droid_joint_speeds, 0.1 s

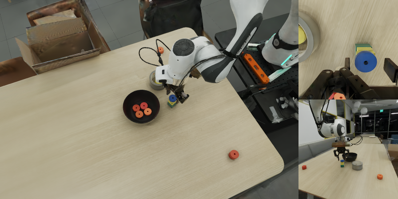R joints 1 31 7 -114 -6 147 -14, 603 89 71, 0 0 -100, -43 90 0, 57. Camera 838 505 958, -12 -44 -89, -96 29 -1

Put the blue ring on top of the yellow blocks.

[-0.04, -0.06, 0.01, -0.07, 0.01, 0.01, -0.06, 0.33]
